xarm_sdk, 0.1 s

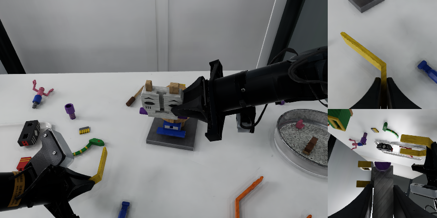R 326 -50 200, 27 84 -48, -96 17 -23, 20. L 253 142 57, 48 -55 -68, -78 -62 -5, 6. Camera -2 -21 470, 76 1 -65, 0 -100 -1
right.set_servo_cartesian([326.4, -49.9, 200.4, -154.2, 57.8, -77.9])
right.set_gripper_position(170)
left.set_servo_cartesian([252.6, 142.5, 57.1, -176.1, -47.0, -54.2])
left.set_gripper_position(48)

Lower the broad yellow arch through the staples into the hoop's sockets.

right.set_servo_cartesian([361.0, -58.2, 205.7, -166.0, 60.0, -89.4])
right.set_gripper_position(0)
left.set_servo_cartesian([275.4, 139.5, 87.0, -177.2, -49.9, -44.6])
left.set_gripper_position(0)
